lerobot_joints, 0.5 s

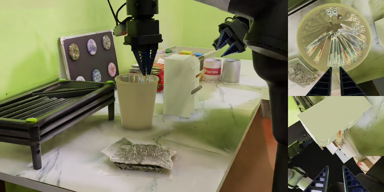R joints 35 -81 -33 -105 -152 75 -62, 258 -286 198, 28 84 -46, -59 -23 -77, 27. L joints -112 37 -80 -74 110 92 43, 383 17 172, -3 1 -100, -31 -95 0, 15. Camera -77 886 383, 45 -85 -28, -88 -47 1
{"right_j1.pos": 34.9, "right_j2.pos": -81.3, "right_j3.pos": -33.4, "right_j4.pos": -105.1, "right_j5.pos": -152.3, "right_j6.pos": 74.8, "right_j7.pos": -61.5, "right_grip.pos": 26, "left_j1.pos": -112.4, "left_j2.pos": 36.8, "left_j3.pos": -79.6, "left_j4.pos": -73.9, "left_j5.pos": 110.1, "left_j6.pos": 92.2, "left_j7.pos": 43.4, "left_grip.pos": 15}

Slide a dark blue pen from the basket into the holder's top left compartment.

{"right_j1.pos": 34.9, "right_j2.pos": -81.3, "right_j3.pos": -33.4, "right_j4.pos": -105.1, "right_j5.pos": -152.3, "right_j6.pos": 74.8, "right_j7.pos": -61.5, "right_grip.pos": 27, "left_j1.pos": -110.1, "left_j2.pos": 37.2, "left_j3.pos": -80.8, "left_j4.pos": -77.1, "left_j5.pos": 108.5, "left_j6.pos": 89.3, "left_j7.pos": 41.8, "left_grip.pos": 14}
